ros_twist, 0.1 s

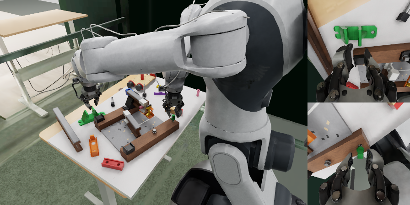R 207 6 84, -2 0 -100, -70 -71 1, 30. L 566 180 105, 20 -7 -98, -37 -93 -1, 22. Camera -114 660 698, 44 -67 -60, -83 -55 0

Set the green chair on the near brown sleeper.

right_twist: {linear: {x: -0.004, y: 0.003, z: 0.003}, angular: {x: 0.00, y: 0.00, z: 0.00}}
right_gripper: {position: 0.029}
left_twist: {linear: {x: 0.000, y: 0.000, z: 0.000}, angular: {x: 0.00, y: 0.00, z: 0.00}}
left_gripper: {position: 0.023}
